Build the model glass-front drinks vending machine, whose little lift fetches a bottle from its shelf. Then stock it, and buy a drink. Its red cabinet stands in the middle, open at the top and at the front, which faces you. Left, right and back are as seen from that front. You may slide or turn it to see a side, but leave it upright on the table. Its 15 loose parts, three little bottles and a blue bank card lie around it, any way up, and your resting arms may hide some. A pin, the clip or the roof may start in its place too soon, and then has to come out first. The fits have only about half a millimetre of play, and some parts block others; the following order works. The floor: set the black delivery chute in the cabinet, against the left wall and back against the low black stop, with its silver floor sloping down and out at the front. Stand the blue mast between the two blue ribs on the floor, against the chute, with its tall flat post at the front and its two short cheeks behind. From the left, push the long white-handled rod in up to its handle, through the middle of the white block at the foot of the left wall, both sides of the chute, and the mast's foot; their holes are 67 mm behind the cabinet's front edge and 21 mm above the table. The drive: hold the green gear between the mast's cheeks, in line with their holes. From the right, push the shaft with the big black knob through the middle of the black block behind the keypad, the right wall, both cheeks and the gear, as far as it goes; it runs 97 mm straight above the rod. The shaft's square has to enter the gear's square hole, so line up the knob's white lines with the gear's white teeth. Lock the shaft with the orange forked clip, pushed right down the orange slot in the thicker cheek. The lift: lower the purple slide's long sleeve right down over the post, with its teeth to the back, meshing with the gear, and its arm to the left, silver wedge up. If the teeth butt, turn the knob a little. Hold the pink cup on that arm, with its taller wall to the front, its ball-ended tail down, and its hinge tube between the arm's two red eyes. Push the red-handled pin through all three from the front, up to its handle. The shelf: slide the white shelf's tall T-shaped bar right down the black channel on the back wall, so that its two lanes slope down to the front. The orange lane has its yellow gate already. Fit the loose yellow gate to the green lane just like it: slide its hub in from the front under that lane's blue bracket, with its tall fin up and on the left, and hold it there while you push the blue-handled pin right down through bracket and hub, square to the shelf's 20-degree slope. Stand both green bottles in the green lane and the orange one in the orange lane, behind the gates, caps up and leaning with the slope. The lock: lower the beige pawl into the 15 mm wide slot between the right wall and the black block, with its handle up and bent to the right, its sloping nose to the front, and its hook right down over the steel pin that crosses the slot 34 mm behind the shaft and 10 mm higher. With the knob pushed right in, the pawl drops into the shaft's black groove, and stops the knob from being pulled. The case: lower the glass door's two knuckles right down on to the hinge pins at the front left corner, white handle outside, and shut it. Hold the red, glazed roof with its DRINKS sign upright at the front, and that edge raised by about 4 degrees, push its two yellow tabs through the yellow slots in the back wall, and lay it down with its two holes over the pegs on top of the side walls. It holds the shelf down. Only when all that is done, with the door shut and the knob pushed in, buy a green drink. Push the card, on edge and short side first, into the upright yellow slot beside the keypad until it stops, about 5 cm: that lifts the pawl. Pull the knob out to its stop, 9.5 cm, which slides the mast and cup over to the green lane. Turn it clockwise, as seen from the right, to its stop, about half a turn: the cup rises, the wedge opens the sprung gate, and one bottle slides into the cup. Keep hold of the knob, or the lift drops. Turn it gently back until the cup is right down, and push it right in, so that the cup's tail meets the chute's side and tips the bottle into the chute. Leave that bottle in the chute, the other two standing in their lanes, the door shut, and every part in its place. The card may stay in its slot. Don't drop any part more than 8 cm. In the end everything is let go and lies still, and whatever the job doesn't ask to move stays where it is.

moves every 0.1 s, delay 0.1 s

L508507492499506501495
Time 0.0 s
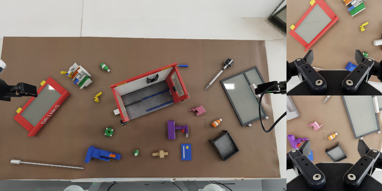C582 R606633269499600501600501500088e602583151 L393640266499600497599502515088e397584149

L516513485499512502495
L527523474498521503488
L533529464498527504492
L538534454498533505486
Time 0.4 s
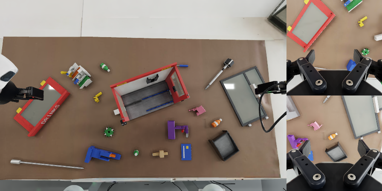C582 R606633269499600501600501500088e602583151 L398644264498600494600502504079e398584147

L541537447498537506493
L542539443499540506487
L542541442499541506493
L541541443499541506488
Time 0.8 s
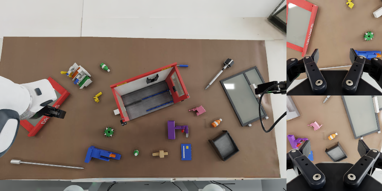C582 R606633269499600501600501500088e602583151 L413655251492599491595505468065e399583139

L540542444499541506494
L540541446499541506489
L539541447500541506494
L539541448500541506489
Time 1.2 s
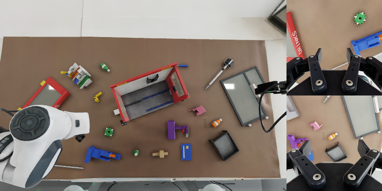C582 R606633269499600501600501500088e602583151 L428668235484598492574506433053e399583129

L538540449499542505494
L538539449499542505488
L538539451499542505493
L538539452499541505487
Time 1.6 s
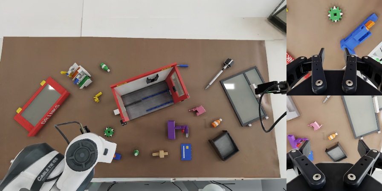C582 R606633269499600501600501500088e602583151 L445683218476597496535505407038e398584124

L539539453499541505493
L536536458499539504492
L534534462499537504500
L529529470499532504500
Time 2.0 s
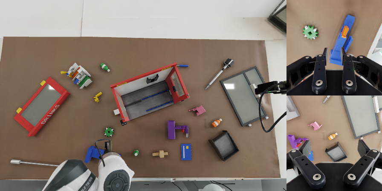C582 R606633269499600501600501500088e602583151 L457693205473596503502503400030e398584123

L526527476499527503500
L517519487499519502500
L509512496500511501500
L502507502500506501500
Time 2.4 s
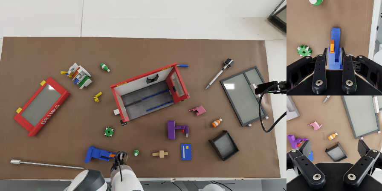C582 R606633269499600501600501500088e602583151 L465700196471595508478501403030e399584124

L500504505501504501500
L500502505501504500500
L500502504501503500500
L500502504501503500500
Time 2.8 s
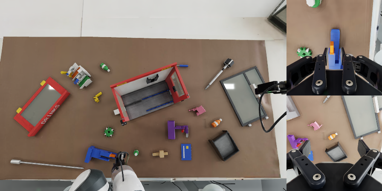C582 R606633269499600501600501500088e602583151 L465700196471595508476501403030e399584124

L500502504501503500500
L500502504501503500500
L500502504501503500500
L500502504501503500500
L500502504501503500500
L499502503
L499503502
L499502501
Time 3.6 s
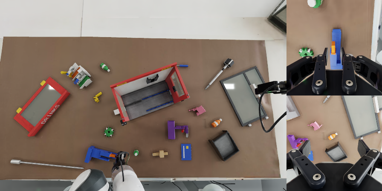C582 R606633269499600501600501500088e602583151 L465701197471595510474502403030e399584124

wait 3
L499504501
L498507502
L497507502
L497508502
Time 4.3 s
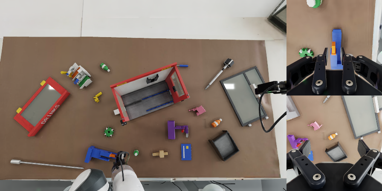C582 R606633269499600501600501500088e602583151 L465702197471595510473502404030e399584124

L497508503
L497507502
L497508503
L496508503
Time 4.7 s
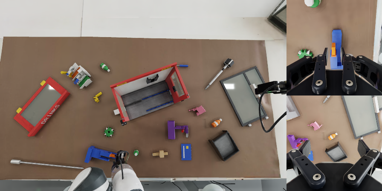C582 R606633269499600501600501500088e602583151 L464704197471595510473502404030e400583125

L496507503
L496508503
L496508504
L496507504
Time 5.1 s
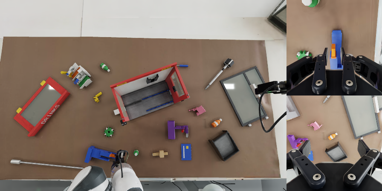C582 R606633269499600501600501500088e602583151 L464706197471595510472502404030e400583126

L496508504
L496508504
L496507504
L496508504
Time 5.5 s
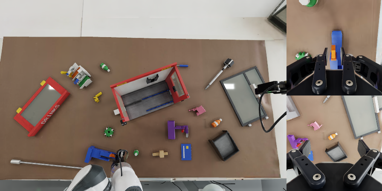C582 R606633269499600501600501500088e602583151 L463708198471595510471501404030e401583127

L496508504
L496507504502497500500
L495508504502497501500
L495509504502497500500
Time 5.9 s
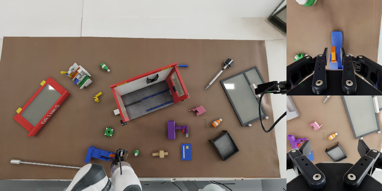C582 R606633269499600501600501500088e602583151 L462710198471595510471501404030e402583128

L496508504501497500500
L497506503501496500500
L498503503501496500500
L498501504501496500500
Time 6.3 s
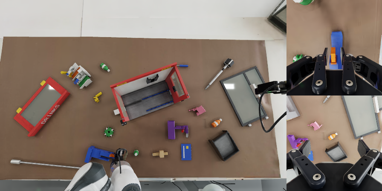C582 R606633269499600501600501500088e602583151 L462712198471595510470501405030e402583129

L499500504502496500500
L499500504502496500500
L499500503502496500500
L499500503502496500500
L499500503502496500500
L499500503501496500500
L499500503501496500500
L499500503501496500500
L499500503501496500500
L499500503501496500500
L499500503501497500500
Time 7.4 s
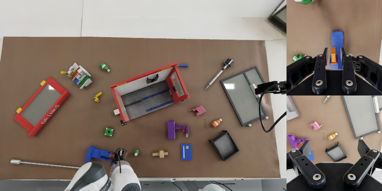C582 R606633269499600501600501500088e602583151 L461712198471595510471502404030e402583129

hold
hold
hold
hold
hold
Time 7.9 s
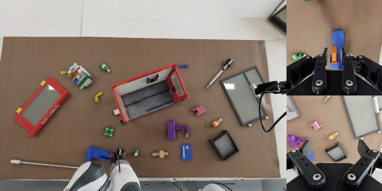C582 R606633269499600501600501500088e602583151 L461712199471595510473502404030e402583129

hold
L501500500500500500470
L501500500500500500470
L501500500500500500472
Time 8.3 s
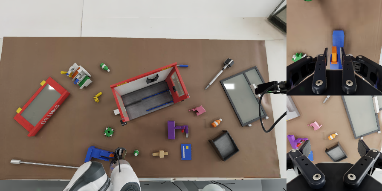C582 R606633269499600501600501500088e602583151 L461713199471595510473502404013e403583129

L501500500500500500488
L501500500500500500490
L501500500500500500490
L501500500500500500490
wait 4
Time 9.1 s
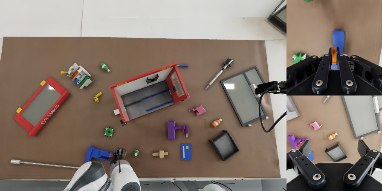C582 R606633269499600501600501500088e602583151 L461713199471595510473502404011e403583129

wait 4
L503500499
L506500498
L507500498
L508500498
L508500498
L507499498
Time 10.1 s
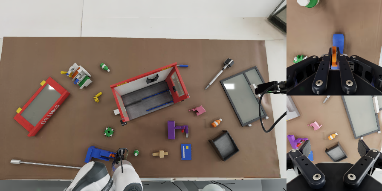C582 R606633269499600501600501500088e602583151 L463713199471595511473503404011e404583130

L507499497
L507499496
L506499496
L507499496
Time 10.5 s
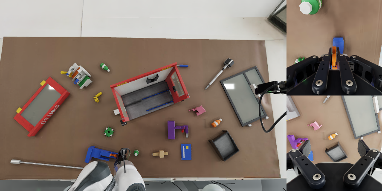C582 R606633269499600501600501500088e602583151 L466713198472595510473503404010e405583132

L507498496
L506498496
L506498496
L507498496
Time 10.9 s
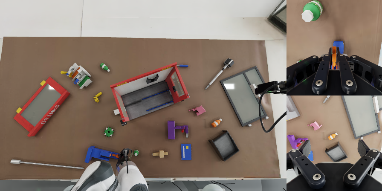C582 R606633269499600501600501500088e602583151 L468713198472595510473503404010e406583133

L506498496
L503497496
L501497497
L499497497
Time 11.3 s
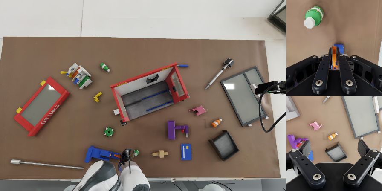C582 R606633269499600501600501500088e602583151 L470714197472596510474503404010e407583134

L498496497
L498496497
L498496497
L498496497
L497496497
L497497497
L497497497
L497497497
L497497497
L497497497
L498497497
L498497499
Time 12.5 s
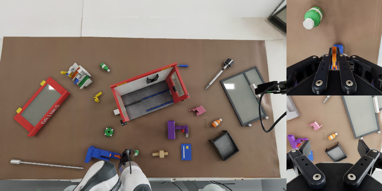C582 R606633269499600501600501500088e602583151 L470714197471595510473502404010e407583134

L498497500
L498497501
L498497501
L498498501
L498498501
L498498501
L498498501
L498498501
L498498501
L498498501
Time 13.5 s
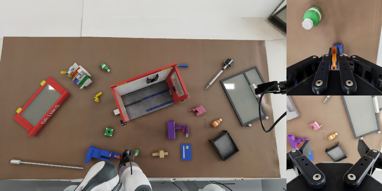C582 R606633269499600501600501500088e602583151 L470713197471595510473502404010e407583134

L499498500
L499498500
hold
hold
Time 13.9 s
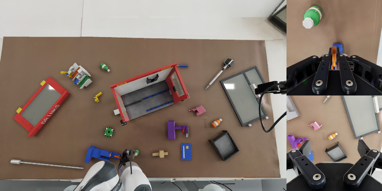C582 R606633269499600501600501500088e602583151 L470713197471595510474502404010e407583134

L510496494
L521494489
L533491483500501499490
L542492478499502499490
L539495479
L542498478497501499490
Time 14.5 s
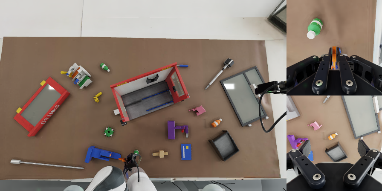C582 R606633269499600501600501500088e602583151 L478709193472595513471505404010e407584134

L544500478496500498490
L546500477495500498490
L538502480495499499490
L533511482495499499490
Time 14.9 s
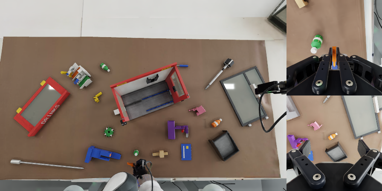C582 R606633269499600501600501500088e602583151 L489706188473595514470506405010e411584136

L528518484495499499490
L525522485495499499490
L521520489496499499490
L516520493497500499490
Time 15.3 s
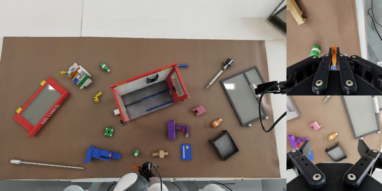C582 R606633269499600501600501500088e602583151 L495708184473596511470503405010e415585140

L513520496
L510520498
L510519497
L509518497
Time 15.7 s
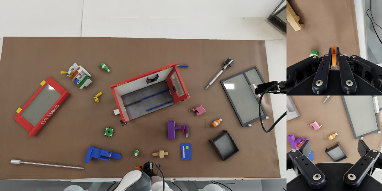C582 R606633269499600501600501500088e602583151 L496712183473596510470502405010e417586143

L509518497
L508518497
L508516497
L507513497
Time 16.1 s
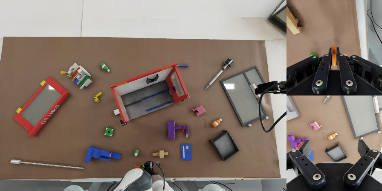C582 R606633269499600501600501500088e602583151 L497715183473596510470502405010e419586145

L507511497
L507509497
L507508498
L507508498
L507508498
L507508498
L507508498
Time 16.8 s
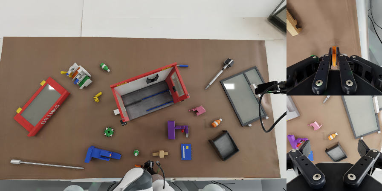C582 R606633269499600501600501500088e602583151 L497716183473596510470502405010e419587146

L505508497
L503506498
L501504499
hold
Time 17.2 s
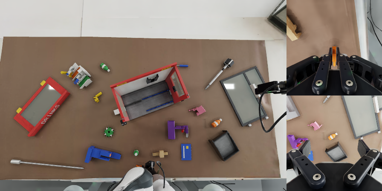C582 R606633269499600501600501500088e602583151 L499718183474596509470501405010e420587147

hold
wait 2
L500502501
L499505502
L499508502
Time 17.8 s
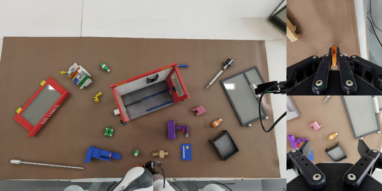C582 R606633269499600501600501500088e602583151 L499718183474596510470501405010e421587147

L499510501
L499512500
L498512500
L498511500
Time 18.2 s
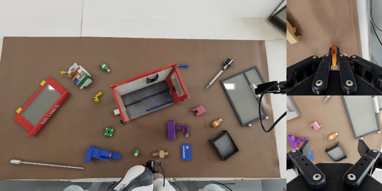C582 R606633269499600501600501500088e602583151 L499720183475596510470502405010e422588148

L500500500
hold
hold
hold
L500500500500500500524
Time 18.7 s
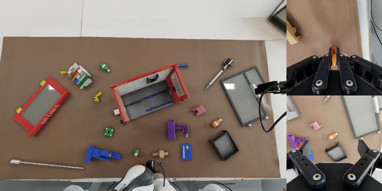C582 R606633269499600501600501500088e602583151 L499720183475596510470502405010e422588149

L500500500500500500524
L500500500500500500524
L500500500500500500514
hold
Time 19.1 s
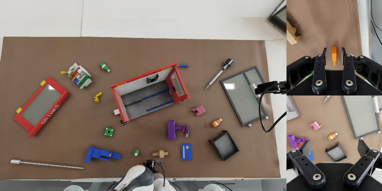C582 R606633269499600501600501500088e602583151 L499720183475596510470502405033e422588149

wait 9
L502492499
L504485498
L506477498
L505471497
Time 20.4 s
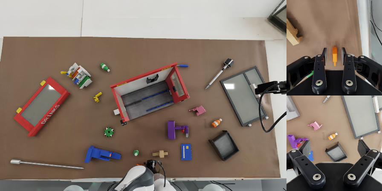C582 R606633269499600501600501500088e602583151 L501719183475596510470503405034e422588148

L503467496
L501465494
L498472493
L495479493
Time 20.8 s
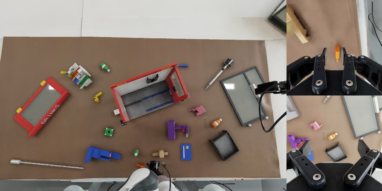C582 R606633269499600501600501500088e602583151 L504713184475596512470504405034e421587147

L493486493
L493490493497501501500
L493491493497501501500
L493491493497501501500
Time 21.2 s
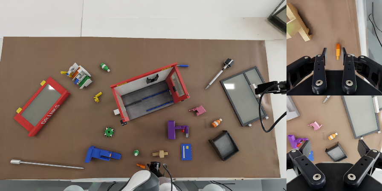C582 R606633269499600501600501500088e602583151 L504711184475596512470505405034e420587146

L493491493497501501500
L493491493497501501500
L493491493497501501500
L494491495
L495493497
L496496498
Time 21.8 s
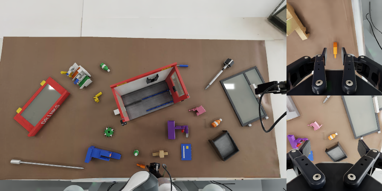C582 R606633269499600501600501500088e602583151 L503709182475596510470502405034e419587145

L497500499
L498502499
L498504498
L498504498
